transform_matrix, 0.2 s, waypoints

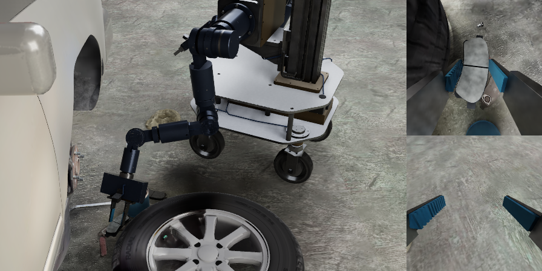R 637 -412 217, 73 -1 -68, -3 -100 -2, 92. L 277 773 110, -4 58 -82, 100 7 0, 42. Base. Camera -552 1790 1352, 35 -75 -56, -90 -43 0
right matrix: 0.679 -0.028 0.733 0.637 -0.033 -0.999 -0.009 -0.412 0.733 -0.018 -0.680 0.217; gripper: 0.092
left matrix: -0.052 0.998 -0.040 0.277 0.814 0.066 0.577 0.773 0.578 -0.003 -0.816 0.110; gripper: 0.042
base: 0.000 0.000 0.000

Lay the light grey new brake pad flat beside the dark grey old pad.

right matrix: 0.678 -0.028 0.734 0.637 -0.033 -0.999 -0.007 -0.412 0.734 -0.019 -0.679 0.217
left matrix: 0.092 0.994 0.061 0.279 0.812 -0.110 0.573 0.756 0.576 -0.003 -0.817 0.122; gripper: 0.000
base: 0.000 0.000 0.001
